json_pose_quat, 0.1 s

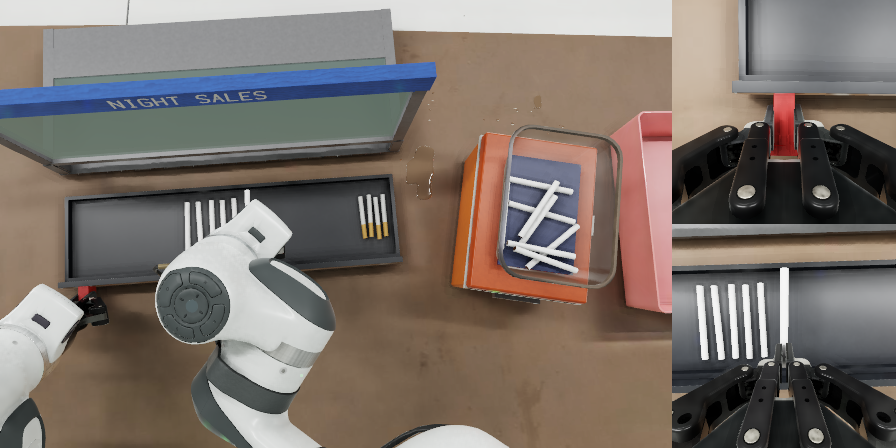R 538 140 81, 28 1 -96, 5 -100 0, 6. L 449 401 44, 34 3 -94, 9 -100 0, 18. Camera 446 18 877, 15 -2 -99, 0 -100 2
{"right": {"position": [0.538, 0.140, 0.081], "rotation": [0.001, -0.990, -0.023, -0.141], "gripper": 0.006}, "left": {"position": [0.449, 0.401, 0.044], "rotation": [0.006, -0.984, -0.042, -0.173], "gripper": 0.018}}

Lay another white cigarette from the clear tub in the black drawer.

{"right": {"position": [0.539, 0.146, 0.059], "rotation": [0.006, -0.989, -0.036, -0.140], "gripper": 0.000}, "left": {"gripper": 0.000}}
